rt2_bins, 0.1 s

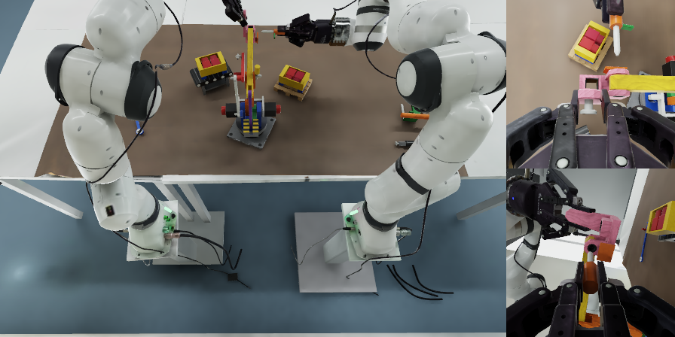R 537 -68 296, -1 100 5, 17 5 -98, 17. L 566 59 316, -3 -48 -88, -100 -2 5, 27. Camera -294 6 982, 42 2 -91, 1 -100 -2

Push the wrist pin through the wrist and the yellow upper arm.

0 128 130 128 128 128 128 254 128 128 128 129 128 128 255
